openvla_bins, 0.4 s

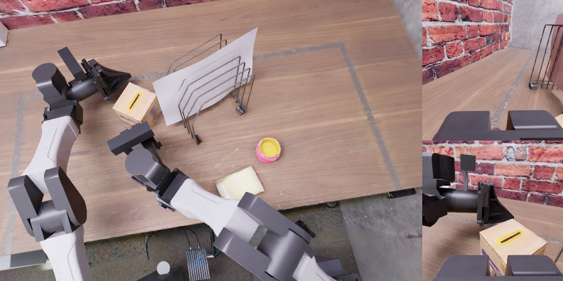R -200 -30 746, -47 -76 45, 87 -48 11, 0. L -244 -185 817, 80 -54 26, 59 72 -35, 0. Camera 773, -2 -33 -94

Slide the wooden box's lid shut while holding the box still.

151 130 146 132 138 156 0 115 162 78 93 80 126 0
